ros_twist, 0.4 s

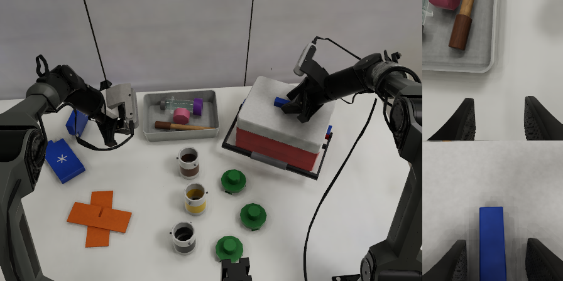R 449 -229 136, 35 59 -73, 86 -51 0, 38. L 438 168 118, 19 -45 -88, -98 -7 -18, 31. Camera -211 34 919, 58 -6 -81, -10 -99 0

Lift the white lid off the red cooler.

right_twist: {linear: {x: 0.001, y: -0.001, z: 0.000}, angular: {x: 0.00, y: -0.01, z: -0.01}}
right_gripper: {position: 0.000}
left_twist: {linear: {x: 0.000, y: 0.000, z: 0.000}, angular: {x: 0.00, y: 0.00, z: 0.00}}
left_gripper: {position: 0.072}
